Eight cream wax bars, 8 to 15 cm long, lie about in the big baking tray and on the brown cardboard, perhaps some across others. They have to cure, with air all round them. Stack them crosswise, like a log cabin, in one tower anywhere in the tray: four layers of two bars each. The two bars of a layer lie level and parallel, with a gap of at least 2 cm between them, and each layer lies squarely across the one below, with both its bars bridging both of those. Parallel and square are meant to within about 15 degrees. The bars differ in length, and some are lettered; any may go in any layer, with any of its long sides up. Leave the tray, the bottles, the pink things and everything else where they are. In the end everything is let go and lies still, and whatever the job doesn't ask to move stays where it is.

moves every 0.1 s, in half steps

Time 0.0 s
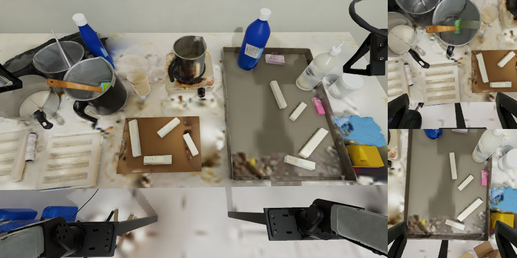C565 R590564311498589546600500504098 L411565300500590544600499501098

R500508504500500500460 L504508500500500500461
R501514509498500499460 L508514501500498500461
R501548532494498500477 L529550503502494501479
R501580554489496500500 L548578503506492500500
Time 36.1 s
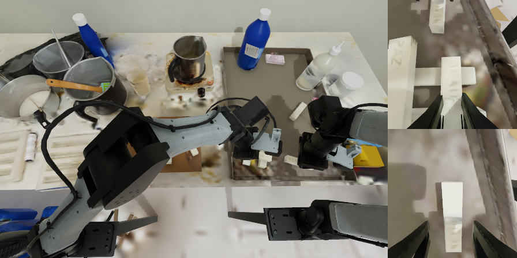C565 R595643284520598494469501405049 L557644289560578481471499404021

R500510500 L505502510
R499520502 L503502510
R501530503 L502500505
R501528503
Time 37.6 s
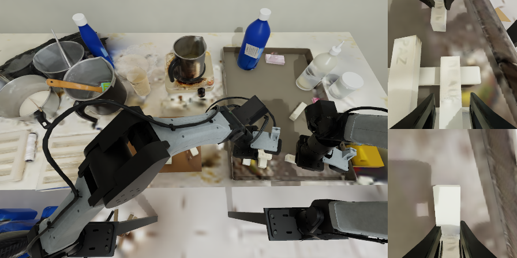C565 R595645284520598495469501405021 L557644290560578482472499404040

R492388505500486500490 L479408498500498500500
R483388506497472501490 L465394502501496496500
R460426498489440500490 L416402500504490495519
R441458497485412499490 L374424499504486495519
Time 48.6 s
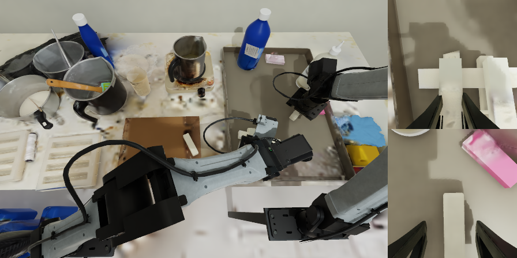C565 R608646337529590532572502430055 L552639301518579559596499472022

R497512486
R496510488496498500460 L500500500498502499521
R498504493498498499460 L500500500498502499521
R499502497500498500462 L500500500498502499519
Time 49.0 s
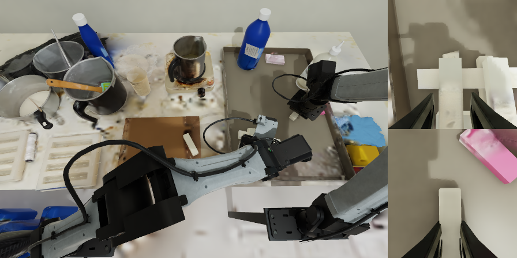C565 R607647336529591531572501431021 L552639301518578559596499472042

R499502497500498500479
R499502497500498500479
R499502497500500500479
R499492497 L498488499
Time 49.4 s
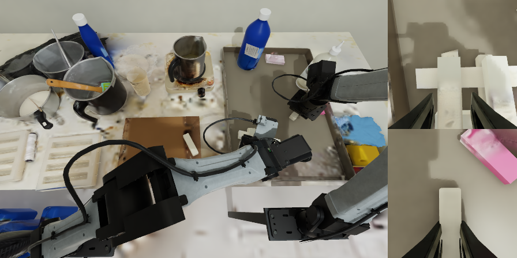C565 R607647336529590531572501431021 L552640300519579559596499471042

R499484497 L500478500
R497444497 L498446499
R498402495 L497416501
R488368491500486500490 L479402498501490498500
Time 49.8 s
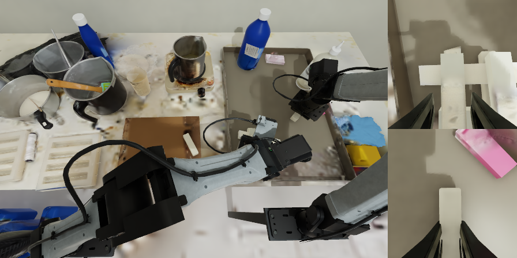C565 R607643334528592529573499431021 L551639300516580558596501471042

R479346498504472500490 L465390497504480495500
R451380481504440500490 L414406491504458495514
R426426459499412502490 L368428488506438496514
R408468439496390500490 L325456480506422500508
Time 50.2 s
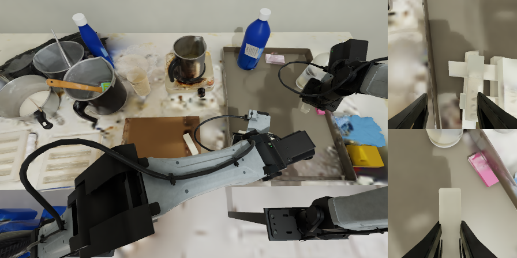C565 R602626331520590539588501453021 L539630298507580559599500488056

R393488433493374502490 L310468481508412501500
R385488441497366501490 L314480487509412499500
R383480449504362501490 L321488492511414498500
R379478447505358504490 L356510507511432498500
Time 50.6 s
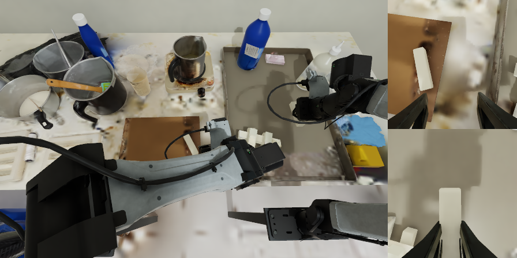C565 R588627321496592539599499511021 L514632293483580557597503525056

R379480441505358504490 L388528524511448498500
R378482434504358506490 L433526530511466498500
R376484427503358508490 L466518528512480496500
R385486426503366508490 L490500522512490496500
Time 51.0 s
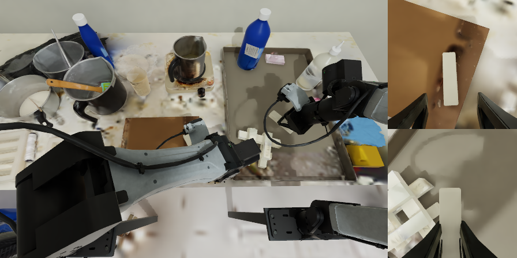C565 R572627312473592528571500570021 L503637296475580555591501541056

R395486428503376510490 L491498514509494499500
R420496446503408510490 L488494510507496503500
R441506463501434509490 L484494509507496505500
R462508481501462509490 L484492509506496507500
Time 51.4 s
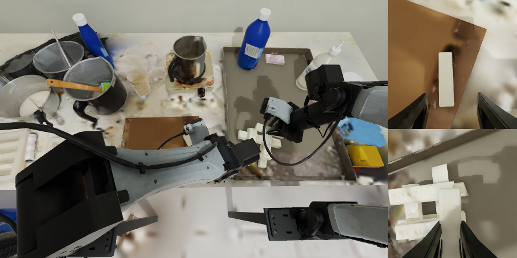C565 R563628306464592514534499594021 L504638296476580556591498541056

R475506488501478509490 L482492508506496507500
R478500490500488511490 L485492507504496506500
R480496490498492510490 L486494503502496505500
R479494492498494510490 L489496500
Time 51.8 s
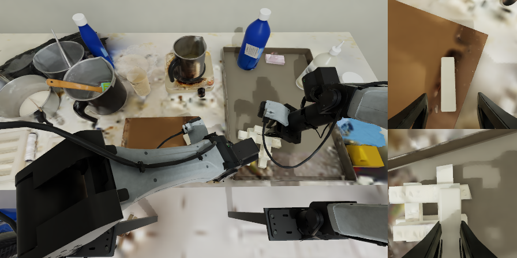C565 R562630305463592513529498596021 L503637297474578557590499543056

R481492493498496510490 L494498500
R481492493498496510490
R482492491496496509490
R485492490497496507490
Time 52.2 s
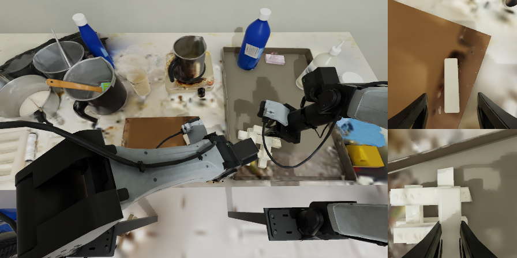C565 R561629305461591513528499596021 L502637297473577557590500543056

R488494491496498505490
R492496493
R497496497
hold
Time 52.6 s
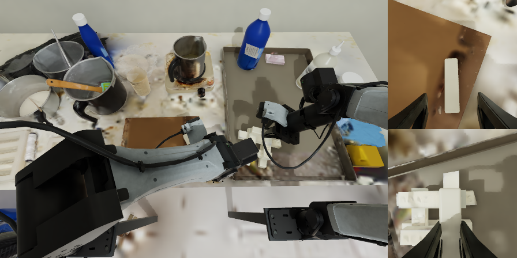C565 R560629304459590510527501596021 L502637297473577557590500543056

hold
R501496503
R500496504
R500496504
R500496504
R502496505
R502496505
R502496505
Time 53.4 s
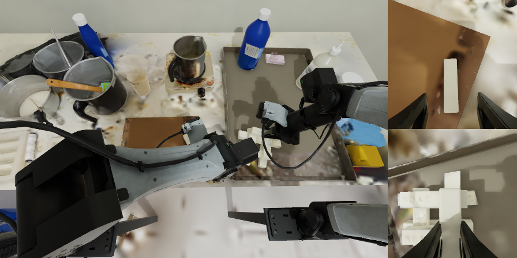C565 R560629304459590510527502596022 L502637297473577557590500543056

R500498504
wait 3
R501502503 L499504502
R499506502502502501490 L497510503
R497518501502504501490 L492528510
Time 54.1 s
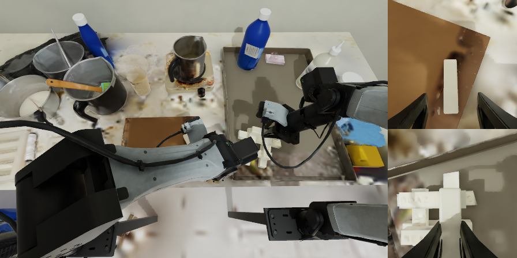C565 R559629304459590511528501596022 L502637298473577557590499544056

R496530499502506501490 L490548515
R496534494 L485566518
R499532491 L480578518
R500522496 L485564511
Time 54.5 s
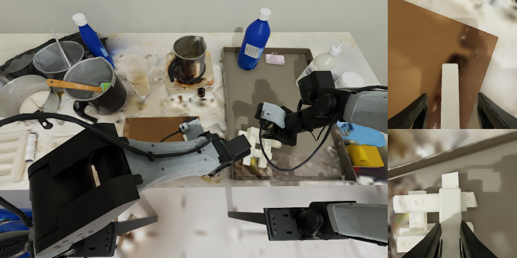C565 R559631304458590513529500596022 L500644301472577557589499545056

R500520494 L493544508
R502520490 L499524502
R501520487 L499516497
R501520487494502500490 L493516495
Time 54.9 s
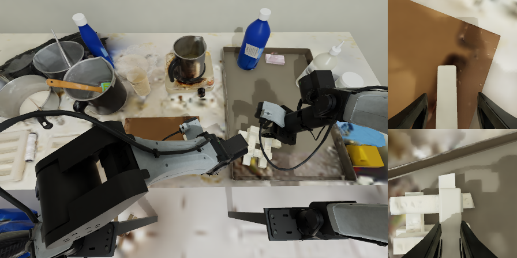C565 R559631305458590514530499595022 L500647303474577558590497544056

R501520485494502500490 L492516493
R501518487494500500490 L490516492
R501512492 L492514493
R501506498498500499519 L493510495499500504460
